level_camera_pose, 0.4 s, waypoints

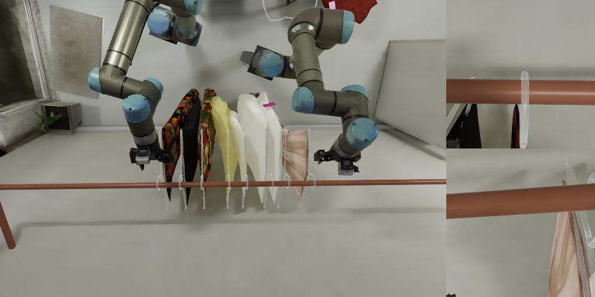R 436 920 -415, 11 76 -64, -99 13 -2, 88. L -236 916 -433, 0 47 -88, -100 0 0, 88. Camera 2011, 2 93 -36, 100 -2 0
R609730146511576436401513498088 L441729142500547412400500500088

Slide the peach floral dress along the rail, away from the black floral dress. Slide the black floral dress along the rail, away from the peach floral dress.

R595725140500574433400499500088
